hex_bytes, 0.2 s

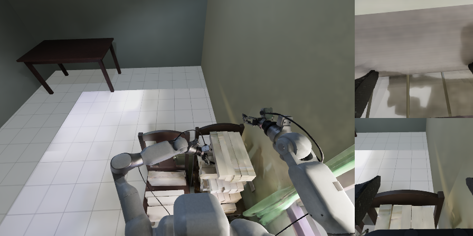R 383 596 560, -3 44 90, 100 1 3, 100. L 240 990 521, 79 61 3, 4 0 -100, 100. Camera 1485, -1 74 67, 100 2 0

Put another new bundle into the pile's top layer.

8008008008008008000007F97EE7EE8097FE7FF000
